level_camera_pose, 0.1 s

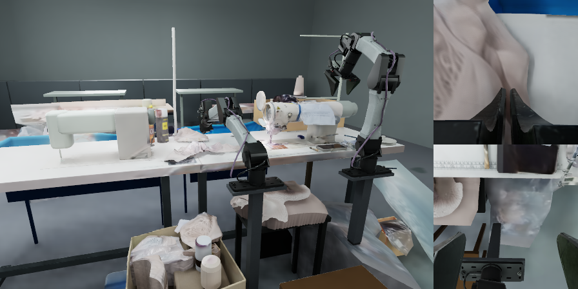R 603 121 1303, -13 87 47, 96 -1 28, 86. L -81 390 1577, -23 41 88, 97 0 26, 4. Camera 438, 0 29 96, 100 0 0
R651530576487587547596499528086 L480597644477541588597500526004

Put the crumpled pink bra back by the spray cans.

R651530576487587547596499528087 L479604643477543587597499526005
